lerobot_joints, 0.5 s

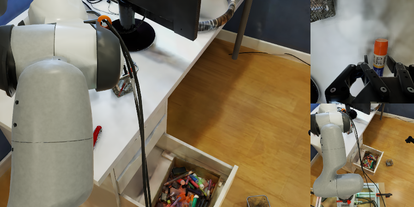R joints 6 51 12 -86 -15 141 -9, 702 209 24, 9 3 -100, -57 82 -3, 46. Camera -94 -152 900, 62 6 -78, 10 -99 0
{"j1.pos": 6.3, "j2.pos": 50.8, "j3.pos": 12.5, "j4.pos": -85.8, "j5.pos": -15.0, "j6.pos": 141.0, "j7.pos": -9.2, "grip.pos": 53}

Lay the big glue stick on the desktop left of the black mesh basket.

{"j1.pos": 6.2, "j2.pos": 52.5, "j3.pos": 12.3, "j4.pos": -83.0, "j5.pos": -15.8, "j6.pos": 139.4, "j7.pos": -10.3, "grip.pos": 52}
